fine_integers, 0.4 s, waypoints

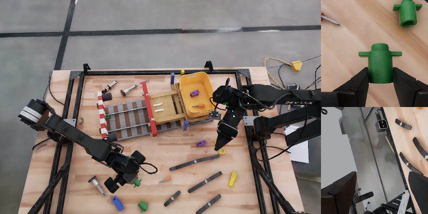R -115 -208 255, -74 44 -50, 42 -27 -87, 57. L -201 118 56, -34 -36 -87, -73 69 0, 25. Camera -315 -10 1017, 43 1 -90, -1 -100 -1
-11517,-20786,25457,-18839,-10543,6240,5720,-20104,11805,5576,10491,-24355,2732,2530

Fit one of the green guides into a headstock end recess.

-11526,-20774,25466,-18832,-10548,6242,5828,-10565,10991,7148,15105,-20262,1071,0
